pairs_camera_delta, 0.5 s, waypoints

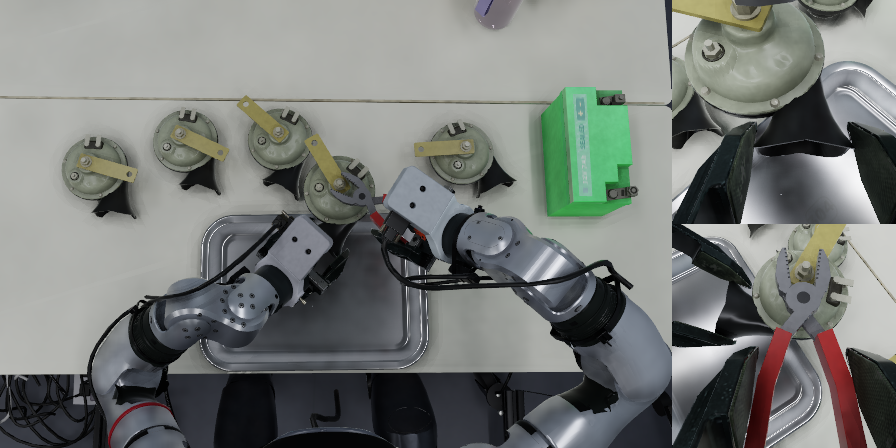R 63 -12 761, -61 -24 76, 53 -83 16, 51. L -13 19 816, 53 -46 71, 74 67 -12, 54. Camera 915, 1 -18 -98

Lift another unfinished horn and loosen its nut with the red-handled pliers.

R: position x=-7 y=-4 z=+14 rotation rx=+0.5 ry=+0.1 rz=+0.9 grip=-3 | L: position x=+0 y=+0 z=+0 rotation rx=+0.0 ry=+0.0 rz=+0.1 grip=-41
